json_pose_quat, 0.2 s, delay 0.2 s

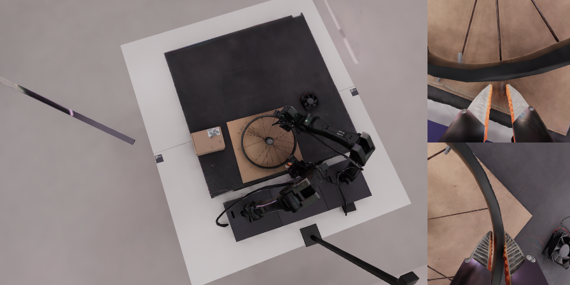R 412 -66 105, 40 1 -92, 60 -75 26, 14. L 157 -27 18, 44 17 -88, 29 -96 -4, 19. Camera 196 416 1303, 18 -6 -98, -33 -94 0
{"right": {"position": [0.412, -0.066, 0.105], "rotation": [0.069, 0.916, 0.344, 0.193], "gripper": 0.014}, "left": {"position": [0.157, -0.027, 0.018], "rotation": [0.055, -0.960, -0.139, -0.235], "gripper": 0.019}}

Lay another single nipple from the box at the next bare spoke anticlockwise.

{"right": {"position": [0.413, -0.064, 0.106], "rotation": [0.066, 0.916, 0.345, 0.194], "gripper": 0.009}, "left": {"position": [0.141, -0.016, 0.079], "rotation": [0.025, -0.970, -0.116, -0.215], "gripper": 0.020}}
